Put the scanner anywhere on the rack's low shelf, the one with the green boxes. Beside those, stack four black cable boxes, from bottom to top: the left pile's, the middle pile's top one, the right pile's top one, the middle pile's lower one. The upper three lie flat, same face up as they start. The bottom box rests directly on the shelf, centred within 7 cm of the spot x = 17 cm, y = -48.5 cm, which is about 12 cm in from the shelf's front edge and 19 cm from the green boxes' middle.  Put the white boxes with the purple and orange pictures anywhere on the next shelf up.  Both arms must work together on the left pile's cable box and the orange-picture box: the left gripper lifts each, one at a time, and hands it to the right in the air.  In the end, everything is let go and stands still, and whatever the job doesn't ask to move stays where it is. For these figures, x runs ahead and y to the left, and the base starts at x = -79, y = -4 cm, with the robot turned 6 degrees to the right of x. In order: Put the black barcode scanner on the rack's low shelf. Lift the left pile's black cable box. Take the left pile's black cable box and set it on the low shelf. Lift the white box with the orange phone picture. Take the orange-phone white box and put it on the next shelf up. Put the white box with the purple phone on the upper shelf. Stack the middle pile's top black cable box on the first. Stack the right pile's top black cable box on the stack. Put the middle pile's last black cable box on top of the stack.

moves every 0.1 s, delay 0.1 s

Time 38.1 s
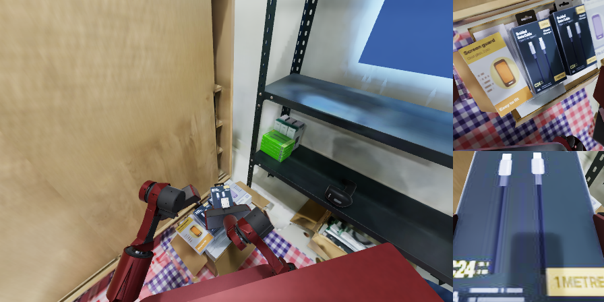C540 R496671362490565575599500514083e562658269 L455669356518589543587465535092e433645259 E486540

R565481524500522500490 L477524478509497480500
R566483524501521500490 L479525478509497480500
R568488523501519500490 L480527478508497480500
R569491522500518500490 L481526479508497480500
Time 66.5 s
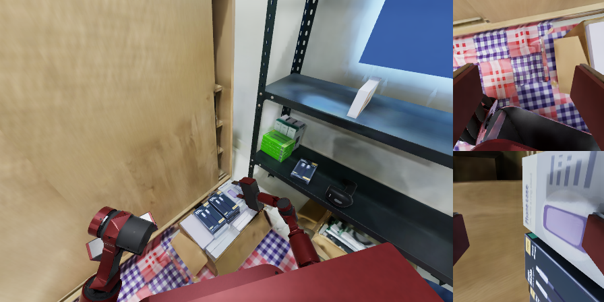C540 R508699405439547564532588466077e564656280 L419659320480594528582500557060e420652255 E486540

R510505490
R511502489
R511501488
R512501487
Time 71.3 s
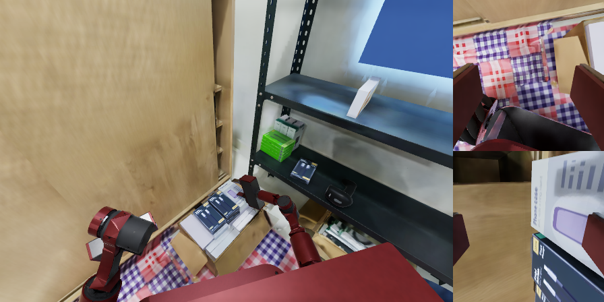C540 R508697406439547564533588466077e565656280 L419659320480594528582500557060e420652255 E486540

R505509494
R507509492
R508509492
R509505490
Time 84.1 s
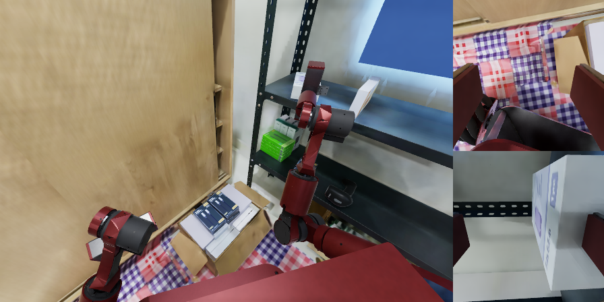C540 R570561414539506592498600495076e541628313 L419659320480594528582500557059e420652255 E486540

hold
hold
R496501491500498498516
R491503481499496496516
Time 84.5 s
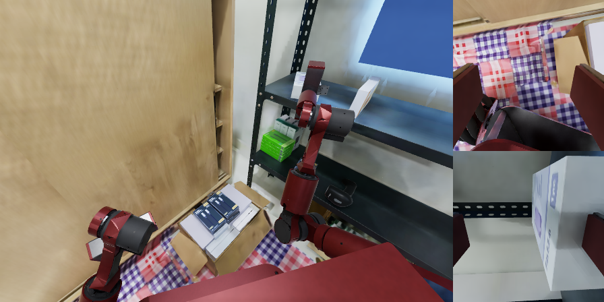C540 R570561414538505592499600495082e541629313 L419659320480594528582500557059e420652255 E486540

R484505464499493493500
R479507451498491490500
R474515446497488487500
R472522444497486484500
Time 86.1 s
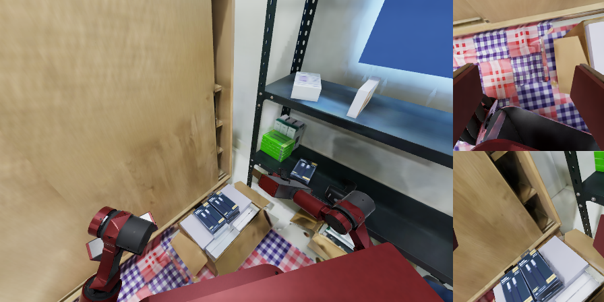C540 R529635370457536583586544526092e611659277 L419659320480594528582500557059e420652255 E486540

R457552491496483482500
R453549491496484483500
R450546492497485484500
R448544492497485484500
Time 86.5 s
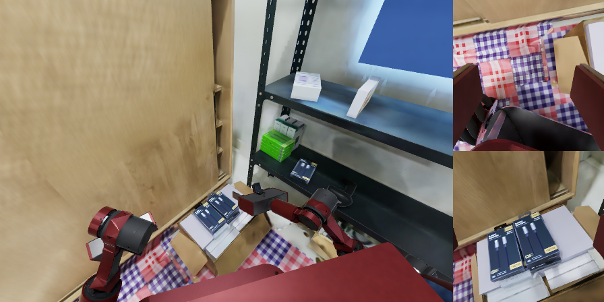C540 R510657366450553568586522546092e608657286 L419659320480594528582500557059e420652255 E486540

R447543492497486484500
R447542492497486485500
R452542494497487487500
R457542497497489488500
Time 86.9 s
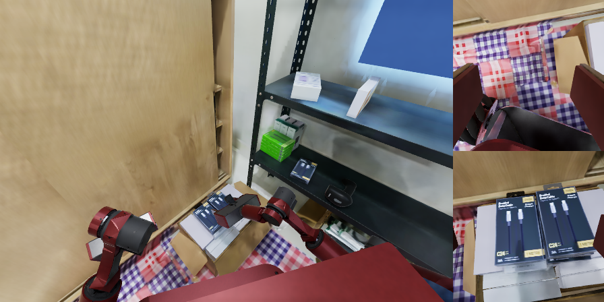C540 R489676363451567555578505563092e594656296 L419659320480594528582500557059e420652255 E486540

R468541503498493493500
R478539509499497497500
R490534507
R495526503
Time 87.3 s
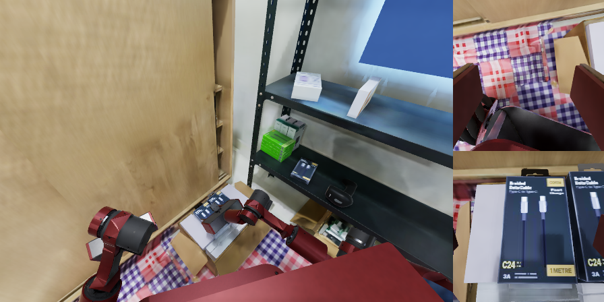C540 R477693364453574549572500569092e584654300 L419659320480594528582500557059e420652255 E486540

R498514501
R500504500
hold
hold
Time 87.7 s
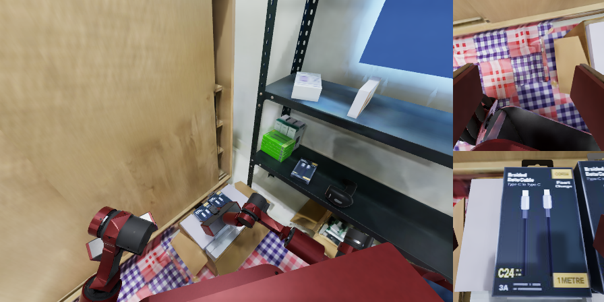C540 R477698365453574548572500569092e583655299 L419659320480594528582500557059e420652255 E486540

hold
R500513500
R500525501501501501500
R501527501
R501524500
R500513500
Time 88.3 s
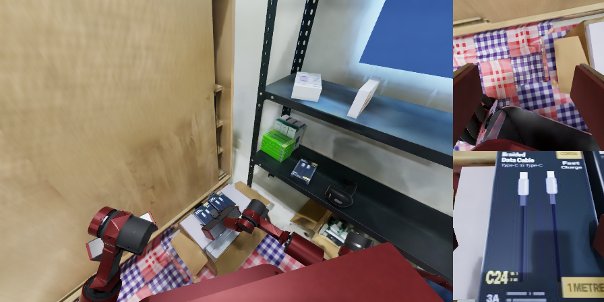C540 R476706366452573550572500569092e583656297 L419659320480594528582500557059e420652255 E486540

R500503499
R498501497
R495501495
R494501493
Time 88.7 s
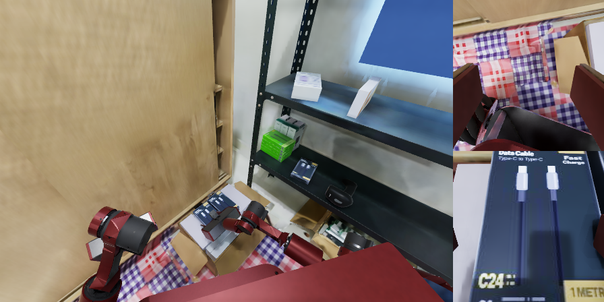C540 R476708366452572551572499569092e583656296 L419659320480594528582500557059e420652255 E486540

R494501493
R497490496
R501479500
R507479507499502500500
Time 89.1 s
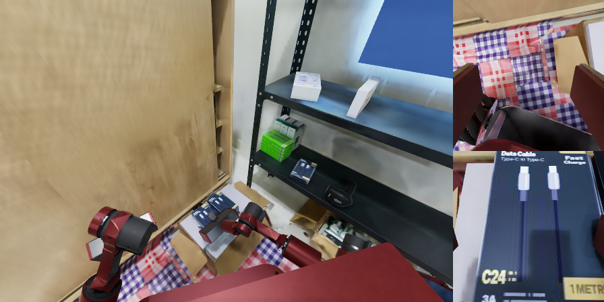C540 R474706363453573550572500569092e581656295 L419659320480594528582500557059e420652255 E486540

R513482512500503500500
R509497508
R502511503
R500510500
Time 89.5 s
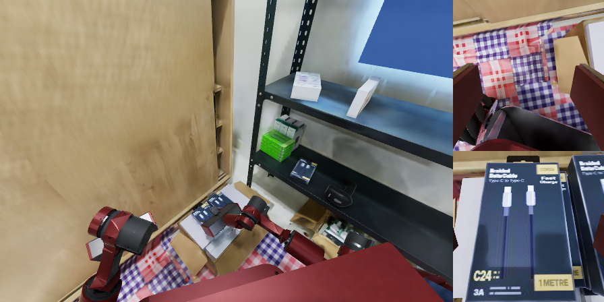C540 R477701366454573551574500567092e583656297 L419659320480594528582500557059e420652255 E486540

R500503499
hold
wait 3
R498502498499499500500
R495504497
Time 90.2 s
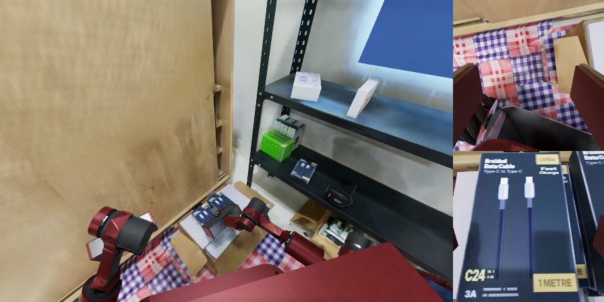C540 R477704366454573551574500567092e583656296 L419659320480594528582500557059e420652255 E486540

R496510498
R499515499
R500516500
R500516500
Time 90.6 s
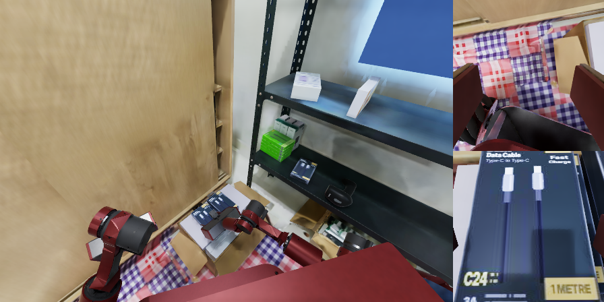C540 R476708366453573550574501568092e582656296 L419659320480594528582500557059e420652255 E486540

R500509500
R500503500
hold
hold
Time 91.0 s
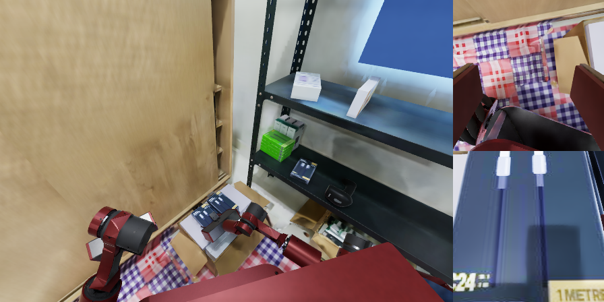C540 R476711365454573550574501567092e582656295 L419659320480594528582500557059e420652255 E486540

hold
hold
R500500500500499499493
R500500500500499499493
R500500500500500500487
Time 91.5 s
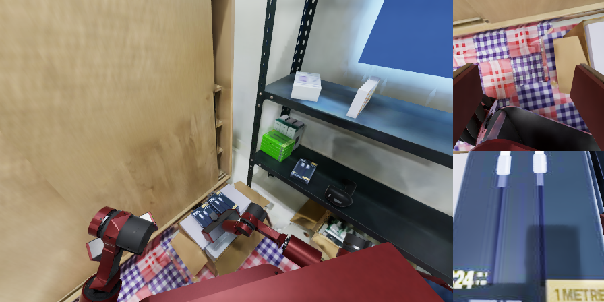C540 R476711365454573550573500568089e582656295 L419659320480594528582500557059e420652255 E486540

R501500500500500500493
R500500500500500500487
R500500500500500500493
R500500500500500500487
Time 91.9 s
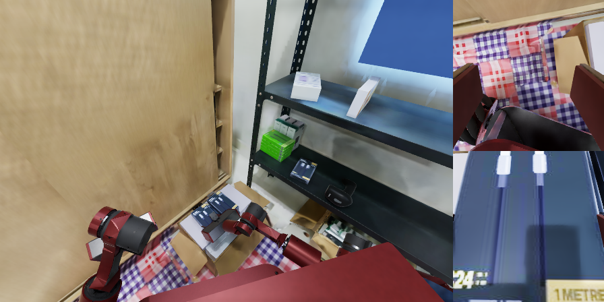C540 R476711365454573550573500568085e582656295 L419659320480594528582500557059e420652255 E486540

R500500500500500500493
R500501500500500500493
R500500500500500500493
hold
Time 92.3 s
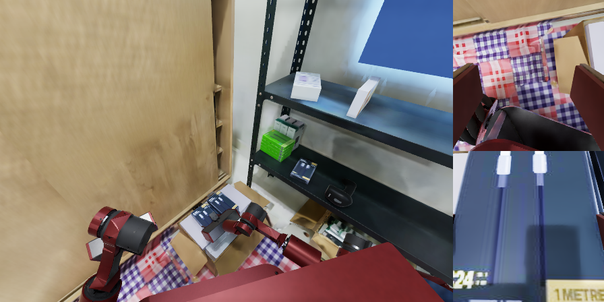C540 R476711365454573550573500568084e582656295 L419659320480594528582500557059e420652255 E486540

R500489500
R500478500
R499473500
R500473500
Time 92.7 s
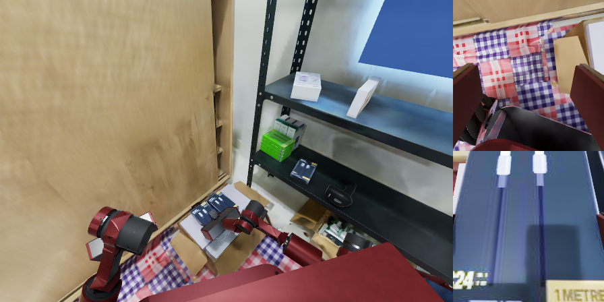C540 R476707365454573550573500568084e582656296 L419659320480594528582500557059e420652255 E486540

R500485500
R500496501
hold
hold
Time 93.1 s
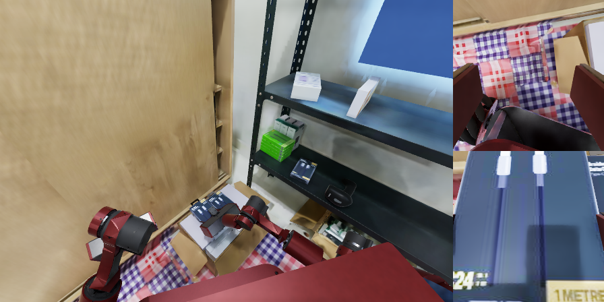C540 R476700365453573550573500568084e582656297 L419659320480594528582500557059e420652255 E486540

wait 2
R508492501500504500490
R516485502500508500490
R529471505501514500490
R540461507500519500490
R546454507500522500490
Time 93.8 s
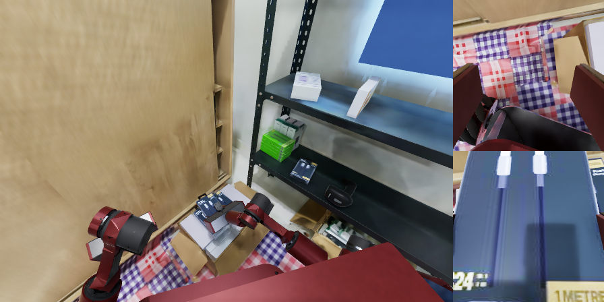C540 R485690367462573556583500556084e582656295 L419659320480594528582500557059e420652255 E486540

R549451508501523500490
R552453509500524500490
R553454509500524500490
R557460511500524500490
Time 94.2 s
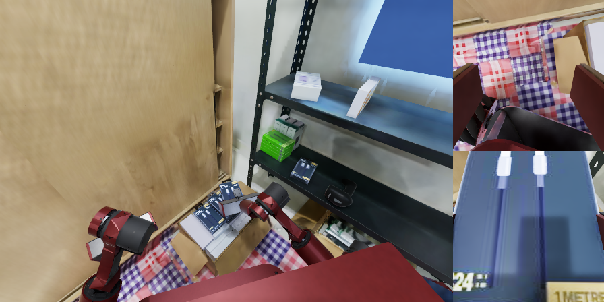C540 R507671370484574566597500524084e580656293 L419659320480594528582500557059e420652255 E486540

R560465513500525500490
R564474515500524500490
R566481517501523501490
R568490519501522500490
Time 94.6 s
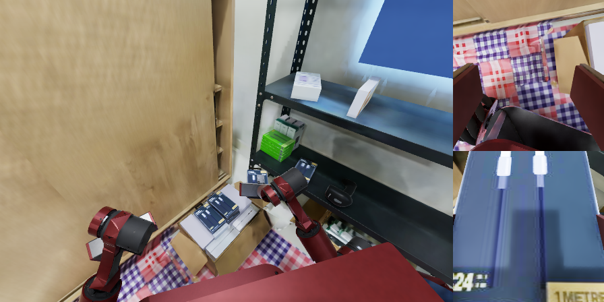C540 R533658376508574567599500488084e579654297 L419659320480594528582500557059e420652255 E486540

R568496519500521500490
R568500521500520500490
R566502522500519500490
R558505527500516500490
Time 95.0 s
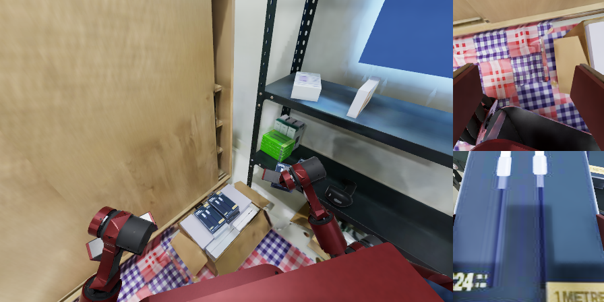C540 R561656384527573562591501459084e587653301 L419659320480594528582500557059e420652255 E486540

R551506531500512500490
R543508536500508500490
R537509539500506500490
R530510537500505500490
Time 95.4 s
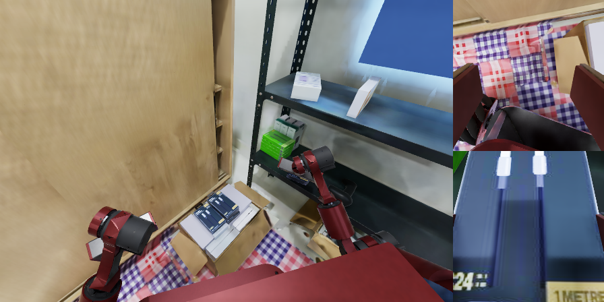C540 R582659398538573557583500444084e594650306 L419659320480594528582500557059e420652255 E486540

R527511535500504500490
R516514521
R506516507
R501510501
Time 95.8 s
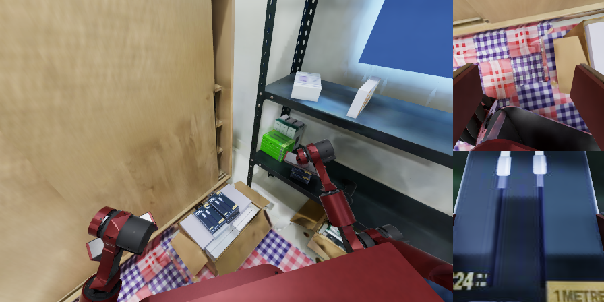C540 R591664409540573555580501440084e597648310 L419659320480594528582500557059e420652255 E486540

R500503500
hold
hold
R500500500500500500514
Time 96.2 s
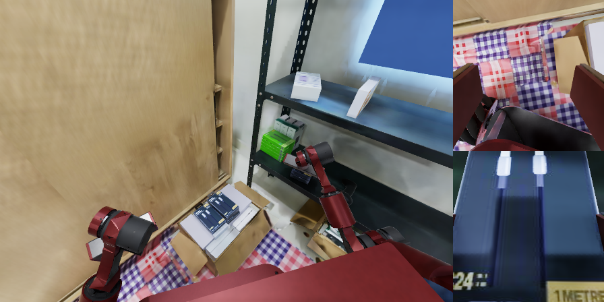C540 R591667409540573555580500440084e598648309 L419659320480594528582500557059e420652255 E486540

R500500500500500500509
hold
hold
hold
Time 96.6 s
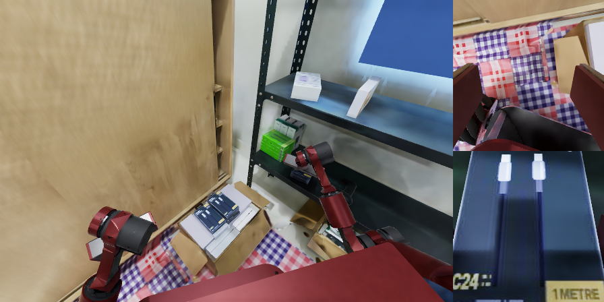C540 R591667409540573555580500440092e597648309 L419659320480594528582500557059e420652255 E486540

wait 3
R498493497
R495487493
R489483486
R485481480
R476483470
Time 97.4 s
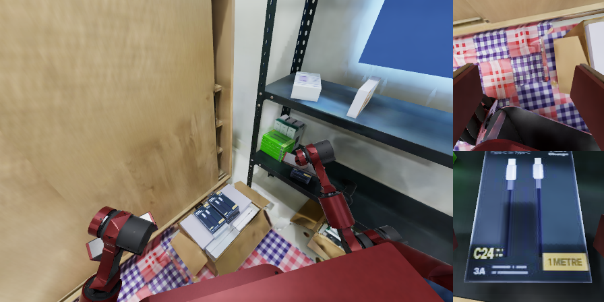C540 R588661405540574555580501440092e595649309 L419659320480594528582500557059e420652255 E486540

R469486461501499500500
R458494462500492500500
R450500466500486500500
R443508475500477500500
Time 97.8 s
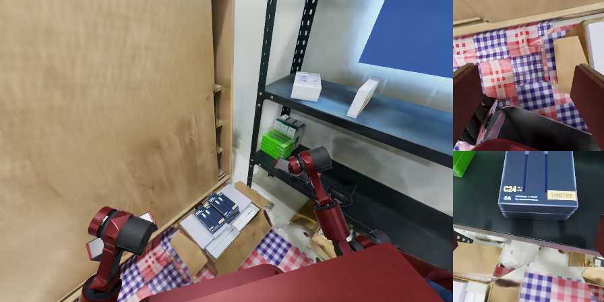C540 R573656391536573558585501447092e590651305 L419659320480594528582500557059e420652255 E486540

R437515483500471499500
R436519487500469500500
R435520488499467500500
R436522490499467500500
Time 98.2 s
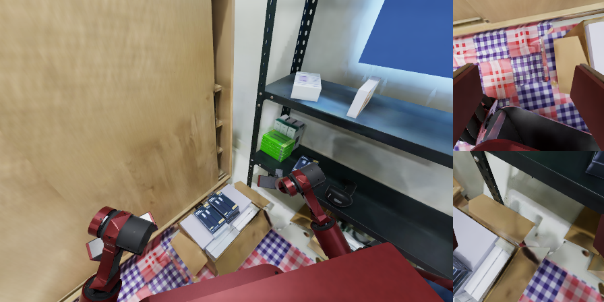C540 R546662383509573568599500487092e590655297 L419659320480594528582500557059e420652255 E486540

R437524491500468500500
R439529495500469500500
R441532498500469500500
R446539503500472500500
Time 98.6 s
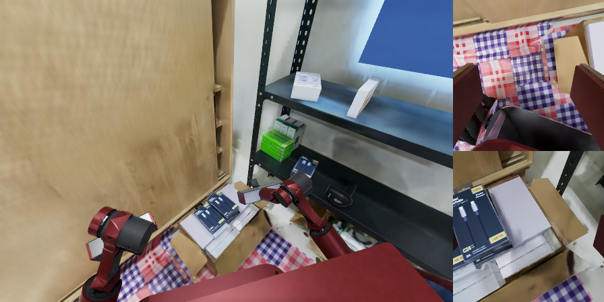C540 R519673380476573564594500535092e594656295 L419659320480594528582500557059e420652255 E486540

R450543508500475500500
R458544509500478500500
R464543509500481500500
R480535506499490500500
